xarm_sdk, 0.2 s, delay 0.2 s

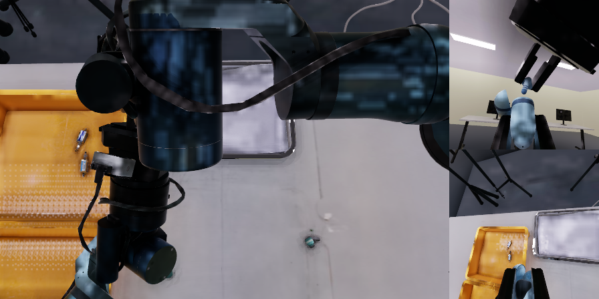R 441 92 430, 61 27 -74, 8 -95 -29, 16. L 414 102 366, 75 -14 65, -28 -95 12, 23. Camera 131 -6 860, 39 -1 -92, -1 -100 0
right.set_servo_cartesian([440.9, 91.8, 430.5, -158.9, -37.3, -8.6])
right.set_gripper_position(279)
left.set_servo_cartesian([414.1, 101.7, 366.2, 10.5, -49.0, 155.7])
left.set_gripper_position(402)

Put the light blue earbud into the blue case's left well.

right.set_servo_cartesian([437.4, 97.1, 427.5, -160.0, -36.9, -5.8])
right.set_gripper_position(162)
left.set_servo_cartesian([414.2, 101.6, 366.3, 10.5, -49.0, 155.6])
left.set_gripper_position(0)
